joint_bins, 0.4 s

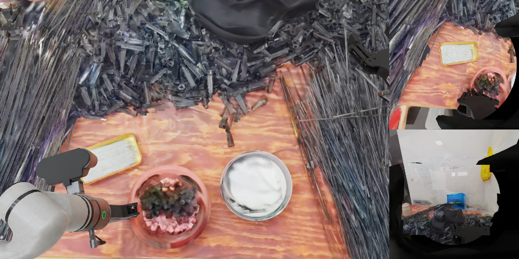R joints 12 120 -50 -87 -115 -58 120, 516 -314 250, 92 27 -29, 28 -96 -2, 62. L joints -6 -113 112 112 147 96 -229, 215 131 45, 7 -25 -97, 25 -93 26, 9. Camera 159 -5 908, 27 1 -96, 2 -100 0

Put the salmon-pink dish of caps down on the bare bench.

128 128 128 128 128 128 128 255 129 128 129 126 128 125 129 0
